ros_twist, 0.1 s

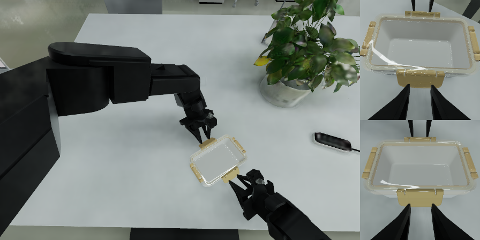R 298 -144 74, 65 40 -64, 53 -85 1, 30. L 438 -56 74, -59 -36 -72, -53 85 1, 30. Base. Camera 221 27 593, 49 0 -87, 1 -100 0

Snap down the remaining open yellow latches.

right_twist: {linear: {x: -0.011, y: -0.024, z: -0.055}, angular: {x: -0.10, y: 0.07, z: 0.02}}
right_gripper: {position: 0.030}
left_twist: {linear: {x: -0.015, y: -0.005, z: -0.033}, angular: {x: 0.04, y: -0.03, z: -0.01}}
left_gripper: {position: 0.030}
cmd_vel: {linear: {x: 0.000, y: 0.000}, angular: {z: 0.00}}
